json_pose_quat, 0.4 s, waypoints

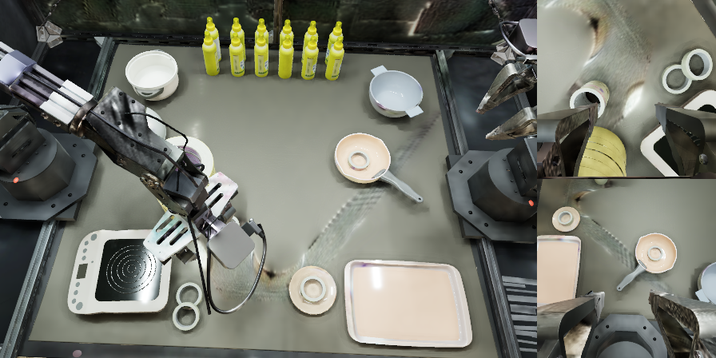R -3 -323 267, -2 51 -86, 100 4 0, 43. L -158 100 119, -10 -15 -98, -78 63 -2, 54. Camera -368 2 730, 48 0 -88, 4 -100 2
{"right": {"position": [-0.003, -0.323, 0.267], "rotation": [0.190, -0.669, -0.695, -0.182], "gripper": 0.043}, "left": {"position": [-0.158, 0.100, 0.119], "rotation": [0.075, 0.429, -0.899, 0.045], "gripper": 0.054}}

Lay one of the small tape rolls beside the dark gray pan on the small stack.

{"right": {"position": [-0.002, -0.323, 0.268], "rotation": [0.191, -0.673, -0.691, -0.184], "gripper": 0.044}, "left": {"position": [-0.261, 0.151, 0.086], "rotation": [-0.028, 0.481, -0.871, 0.098], "gripper": 0.055}}
